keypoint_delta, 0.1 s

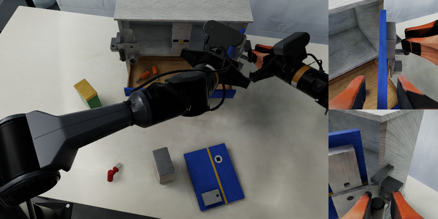R 249 505 449, -52 31 80, 84 -1 55, 24. L 146 465 386, 45 53 71, 84 0 -54, 33. Camera 704, 1 88 47, 100 -1 0

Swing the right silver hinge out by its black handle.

R500500500504500503497500498 L479460467506499497498500503
